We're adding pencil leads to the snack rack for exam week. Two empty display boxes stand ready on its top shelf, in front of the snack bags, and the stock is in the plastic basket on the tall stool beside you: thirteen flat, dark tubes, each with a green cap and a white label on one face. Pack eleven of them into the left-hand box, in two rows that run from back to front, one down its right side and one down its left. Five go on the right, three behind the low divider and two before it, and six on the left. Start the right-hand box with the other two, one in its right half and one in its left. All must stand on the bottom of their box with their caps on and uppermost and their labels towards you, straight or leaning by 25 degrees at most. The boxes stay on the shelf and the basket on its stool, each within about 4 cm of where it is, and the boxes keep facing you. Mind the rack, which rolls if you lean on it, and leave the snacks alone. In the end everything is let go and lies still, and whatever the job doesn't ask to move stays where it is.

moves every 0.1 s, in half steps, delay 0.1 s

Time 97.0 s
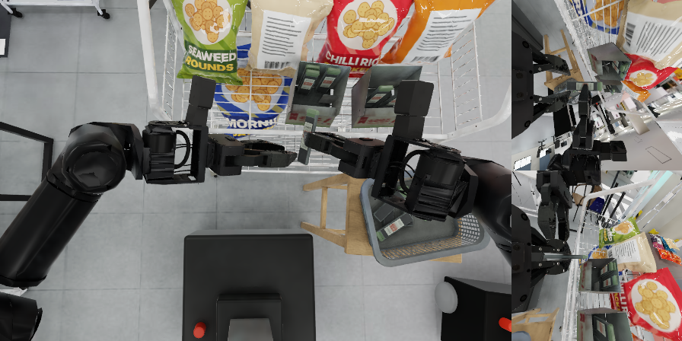C583 R532646284453577543587548510009e616595194 L525648275587548511548424456043e415605211

L549510499
L536514500
L521508502
L508504503
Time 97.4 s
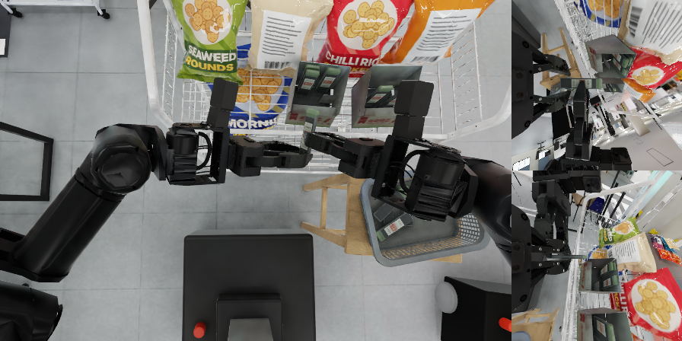C583 R532646284453577543587548510009e616595194 L533650276587549511548424456043e421607212

L504500501
hold
hold
hold
L500498500499500502476
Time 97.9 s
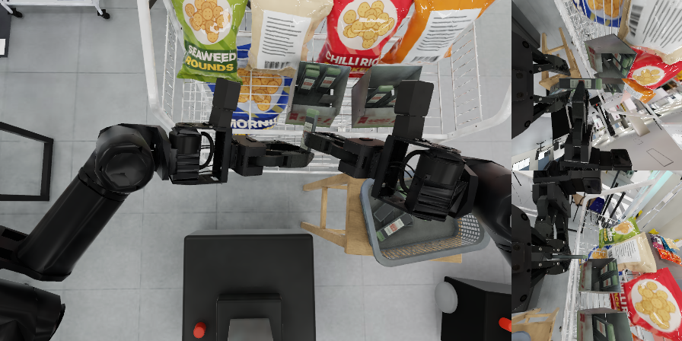C583 R532646284453577543587548510009e616595194 L534650276587549511548424456043e422607212

L500498500499500502476
L500498500500500500481
L500500500500500500491
L500500500500500500491
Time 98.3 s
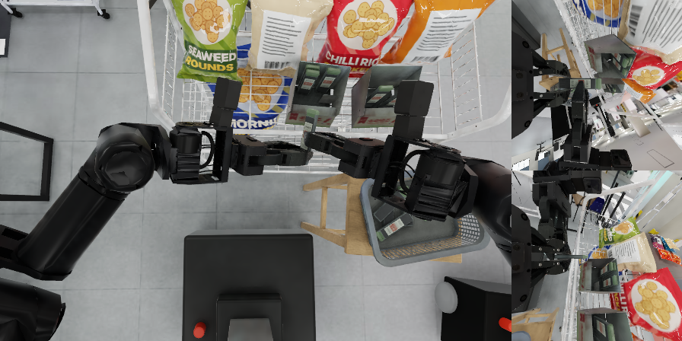C583 R532646284453577543587548510009e616595194 L534650276586549511549424456029e422607213

L500500500500500500491
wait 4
R500500500500500500535
R500500500500500500535
R500500500500500500530
R500500500500500500513
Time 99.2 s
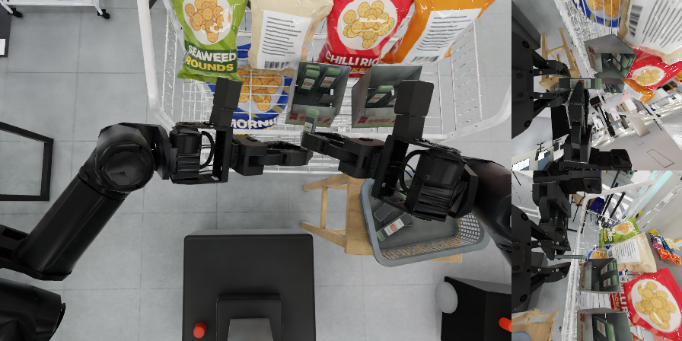C583 R532646284453577543587548510039e616595194 L534650276586549511549424456029e422607213

hold
hold
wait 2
R513478495494492505500
R528458488486484510500
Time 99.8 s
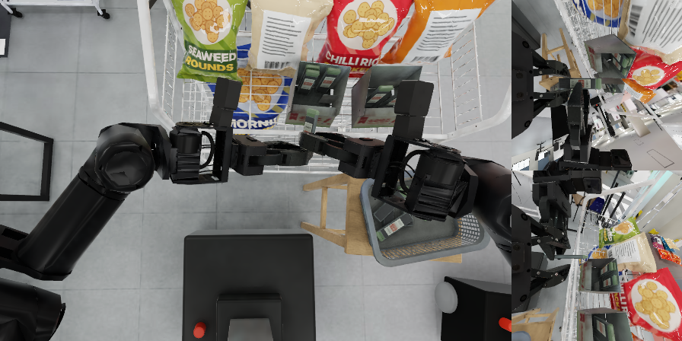C583 R531645282450577539586550512043e618592197 L534650276586549511549424456029e422607212

R547430491477480509500 L496504502514500512490
R546416483468474507500 L494506505528498524490
R537430496466490501500 L490506508545498540490
R526450508464508492500 L484510509559498552490
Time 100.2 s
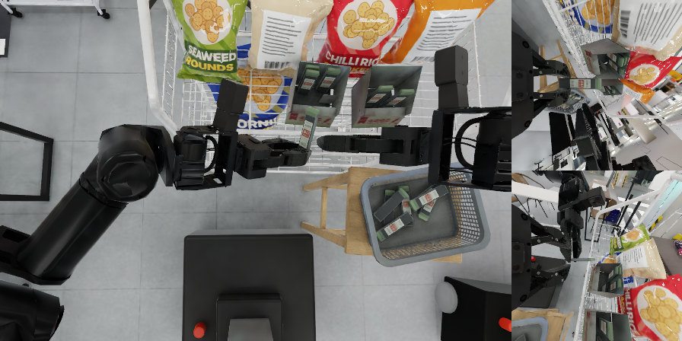C583 R539631279442580516581557511043e621582205 L532652278576561523562444445029e421607211

R509474504465528488500 L487506508567498558490
R503484509468542483500 L486510507569496562490
R498496503475552483500 L493506503564498558490
R492498509483560486500 L497506501559500552490
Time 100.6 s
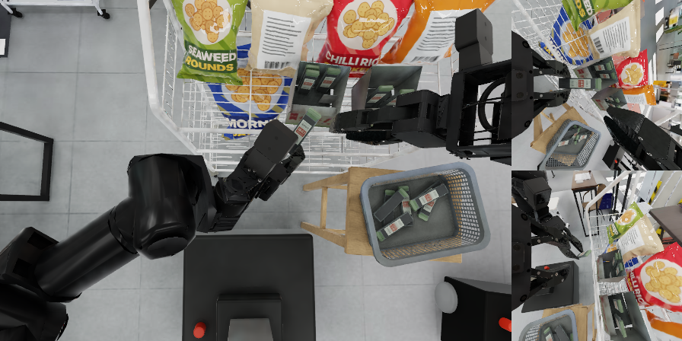C583 R541627281452587511585549479043e621578210 L527654282548569555576499435029e423609210

R493510507495560482500 L502502501543500536490
R490516510505556479500 L503504495526502525490
R487514501507536483500e490510508 L502500501514502512490
R483512493505520489500e492500516
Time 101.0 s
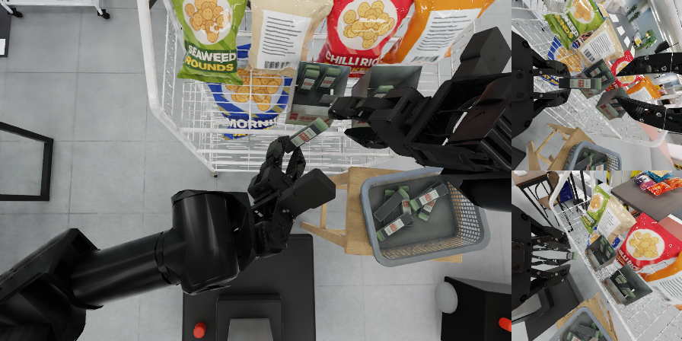C583 R541629285472592526574538444043e621580208 L527655282532561573572535440029e429610211

R496504499505508493500
R495502497 L496500502
L496500502
hold
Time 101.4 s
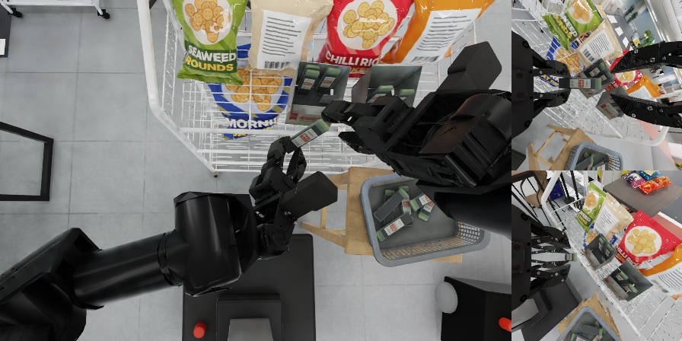C583 R540630284477593529571537440043e620580209 L527655282532560573571536440029e429610211

hold
hold
R494514501
R489528505
R486546507
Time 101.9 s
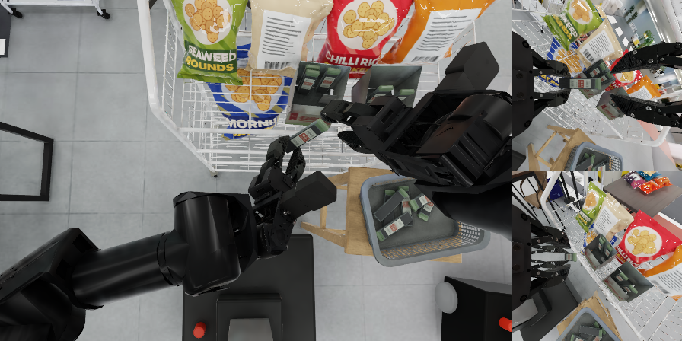C583 R539631285477593530571537441043e620580210 L526655283532560573571536440029e429610211

R484556509
R489546505e492502512
R493530503e498494511
R502512504
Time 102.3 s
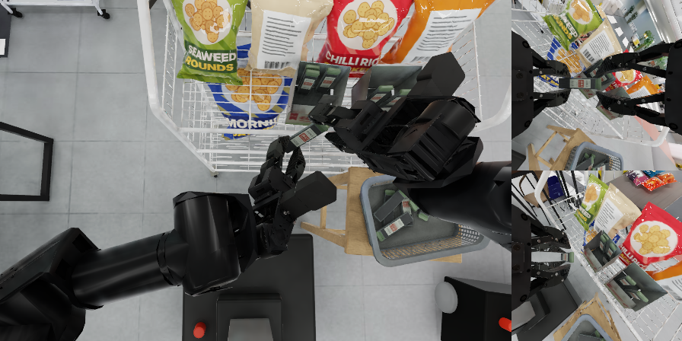C583 R536640286476593529572537441043e618583211 L526655283532560573571536440029e429610211

R503504502
hold
hold
R500500500497500501477
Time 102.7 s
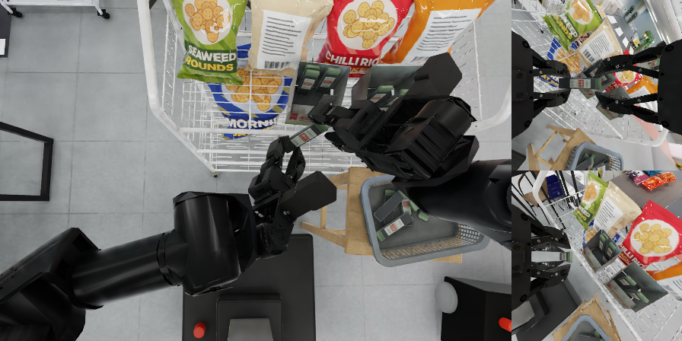C583 R536641287477593529572537441043e618582212 L526655283532560573571536440029e429610211

R500500500497500501477
R502500501500500500482
R500500500500500500492
R500500500500500500492
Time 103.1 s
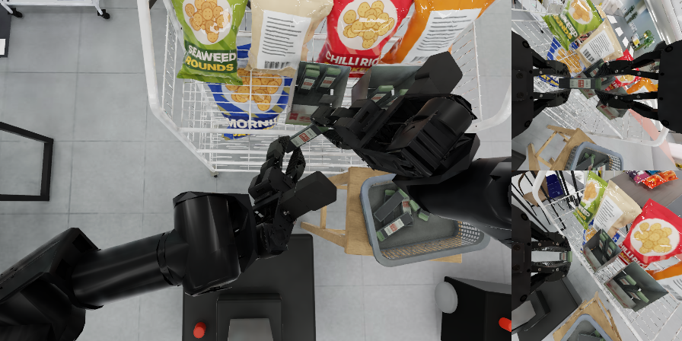C583 R537641287477593528572536440029e618582212 L526655283532560573571536440029e429610211

R500500500500500500492
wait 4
L500500500500498500516
L500500500500498500516
L501500498498500499513
L503500499498500499506
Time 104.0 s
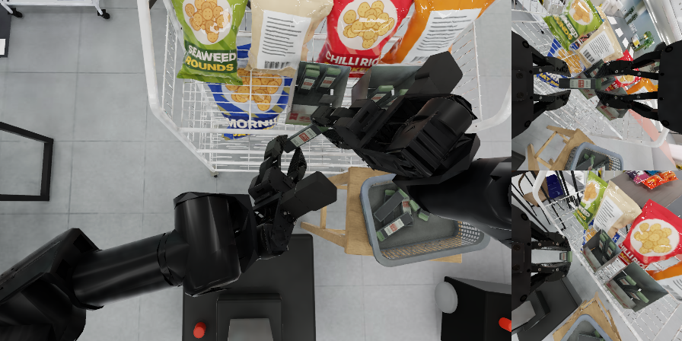C583 R537641287477593528572536440029e618582212 L526655283531560574572536440041e429610211

hold
hold
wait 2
L498498496
L496494492498502499500
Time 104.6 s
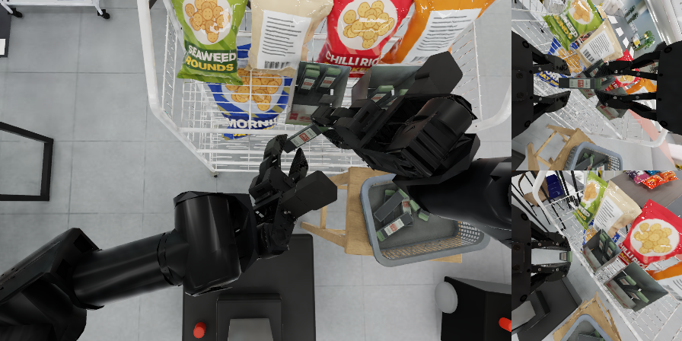C583 R537641287477593528572536440029e618582212 L526655283531560573572536440042e428610211

L490482476482506480500
L481474468468510466500
R501496503504496498490 L464462464458510452500
R503494507507494493490e505482511 L457456456451512445500
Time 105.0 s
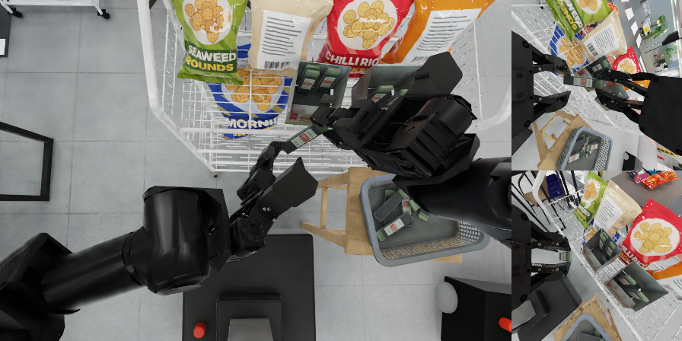C583 R537641287477593529572536441029e618582212 L526651276547565560572511431043e419608208

R510482517518482481490e506474516 L441454452446514441500
R518470527527472470490 L436450449442516439500
R524462533533464462490 L428454449441516438500
R525460534537462460490 L427456450439514437500
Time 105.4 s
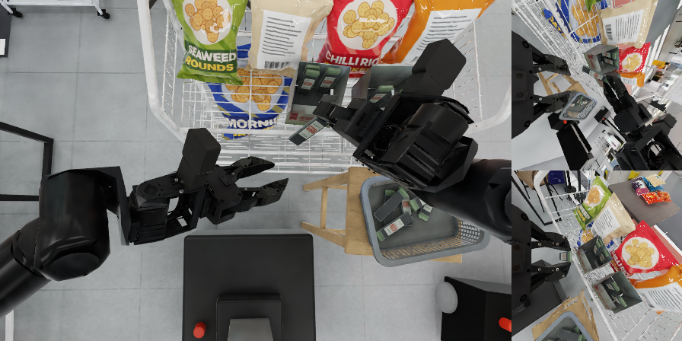C583 R540636292489590542588529461029e619577214 L516638261585549520548444433043e397598198

R524462536537460460490 L432462451440514442500
R522468532535460459490 L439462454443514445500
R514478526532466464490 L451466462452512450500
R506490519527472470490 L459476467459510460500
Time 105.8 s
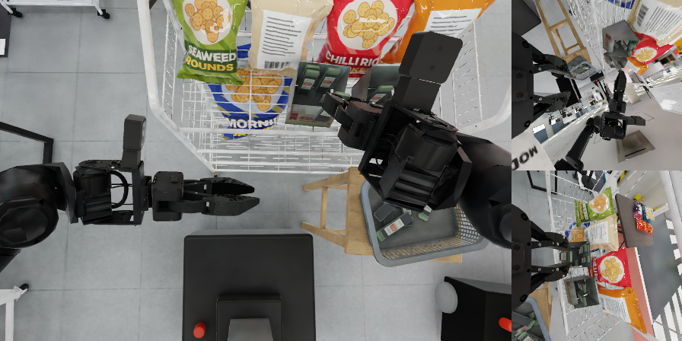C583 R545629300499577563599508492028e620573215 L504629251599512497510409460043e391593194

R502500508517482482490 L477488477474506475500
R501502503507490490490 L489494488485502487500
R500500500502496497490 L496496495495502494500
hold
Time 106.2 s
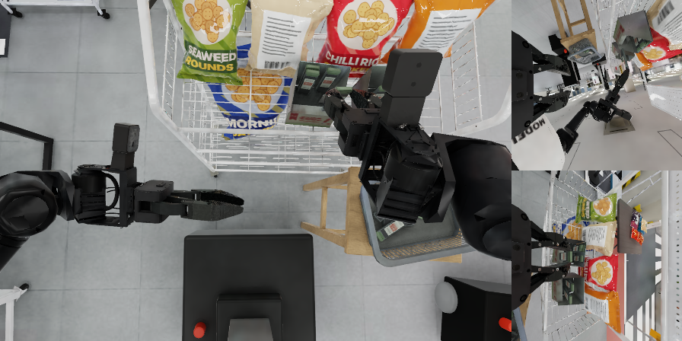C583 R545629301499572569600500501028e620573215 L500627248600499493497404472043e392594194

hold
hold
hold
R503504517501504498490
R505506532501508498490
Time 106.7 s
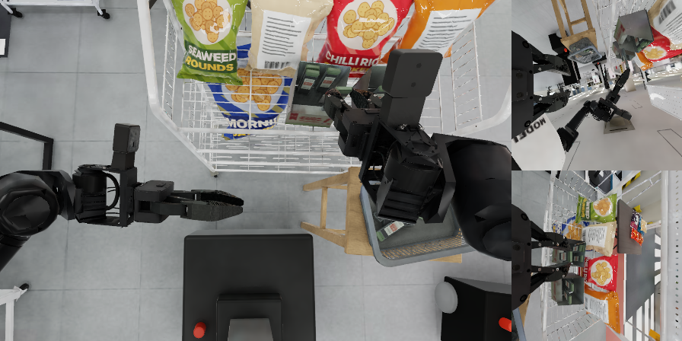C583 R545629301500572569600500501028e620573216 L500627248600498493496404473043e392594194

R506512555500514500490
R509518572501518498490
R510540560501516498490
R506558541500510500490
